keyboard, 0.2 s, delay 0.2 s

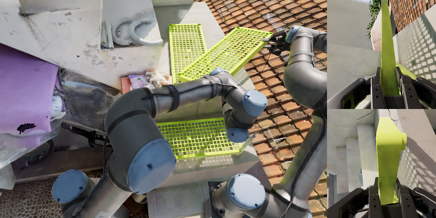R 530 630 860, -91 24 34, 20 97 -14, 32. L 290 642 613, 10 11 99, 19 97 -12, 32. Camera 1019, 0 82 57, 100 0 0

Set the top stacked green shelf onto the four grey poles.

R> a1 r16 s4 i1 j1 x31 L> a2 r15 s4 x32
